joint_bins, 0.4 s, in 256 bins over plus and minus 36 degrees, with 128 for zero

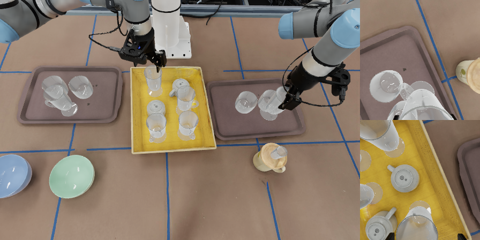R joints 26 -50 116 -112 106 90, 341 -75 189, 0 0 -100, -32 -95 0, 88. L joints -58 -107 -111 -82 -127 -111, 507 410 216, -1 0 -100, 93 -37 -1, 73. Camera 852 -8 809, -42 7 -91, 5 100 5

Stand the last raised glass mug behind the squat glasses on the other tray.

128 128 128 127 128 129 255 128 128 128 128 128 128 96
